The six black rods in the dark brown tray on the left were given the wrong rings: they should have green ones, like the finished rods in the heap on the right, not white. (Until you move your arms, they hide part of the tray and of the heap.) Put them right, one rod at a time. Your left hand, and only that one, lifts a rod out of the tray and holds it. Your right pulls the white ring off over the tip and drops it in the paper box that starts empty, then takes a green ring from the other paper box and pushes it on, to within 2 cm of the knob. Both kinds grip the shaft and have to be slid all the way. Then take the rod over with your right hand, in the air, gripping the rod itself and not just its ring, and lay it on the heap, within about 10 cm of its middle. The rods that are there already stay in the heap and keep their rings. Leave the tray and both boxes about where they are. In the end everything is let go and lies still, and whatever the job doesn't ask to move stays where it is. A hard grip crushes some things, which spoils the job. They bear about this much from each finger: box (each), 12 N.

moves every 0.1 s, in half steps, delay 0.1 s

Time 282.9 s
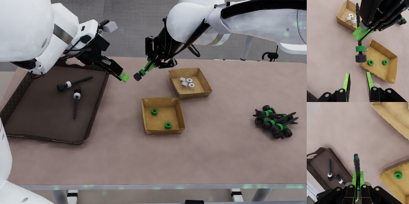C542 R507648455458590511571540442008e607562358 L486651442572569507550457425035e443545333

R558500500490502499492 L433502507505498518500
R561506485490502499492 L431502507505498518500
R565506483492502501492 L429502507504498520500
R566506479492502501492 L431504507504498520500
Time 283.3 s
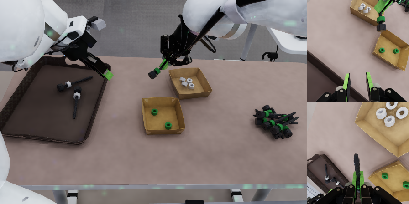C542 R518648456459591506570536438008e612560358 L473651443563577511555465424035e442544331

R564508481492502499492 L431502507505500518500
R563508483492502499492 L429504505505500518500
R564508481492502499492 L427504506504498520500
R568508479492502501492 L431504507504498520500
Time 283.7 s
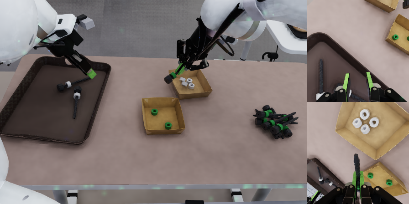C542 R533649451459591501568531434008e620554354 L457652445550585515560478423035e440544329

R566508479492502499492 L431508507505498518500
R566508481492502499492 L431510507505498518500
R564508481492502499492 L429512507505498518500
R566508481492502499492 L431514507504500520500
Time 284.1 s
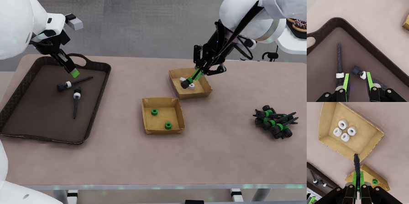C542 R545651448459591496567527431008e626551351 L445653447540590518563487424035e439543328

R566506481492502501492 L431516509504500520500
R564506481492502501492 L447514506503500514500
R564506481490502499492 L463510505503498510500
R564508481490502499492 L480506502
